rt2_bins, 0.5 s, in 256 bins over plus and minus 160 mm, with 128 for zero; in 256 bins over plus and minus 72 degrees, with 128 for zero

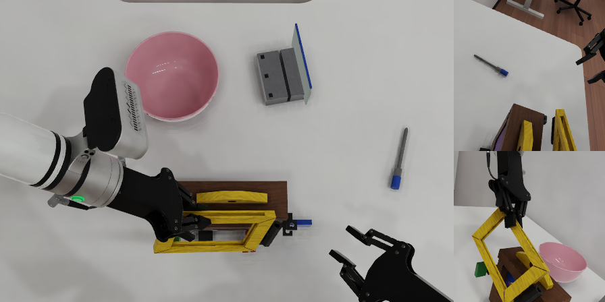R 250 -145 206, 63 67 -40, 78 -54 33, 29. L 285 40 215, -14 -68 -72, -92 -18 35, 11. Camera 165 5 950, 27 0 -96, 0 -100 0

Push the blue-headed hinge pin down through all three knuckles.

0 122 105 103 140 177 99 136 78 141 82 102 88 154 255
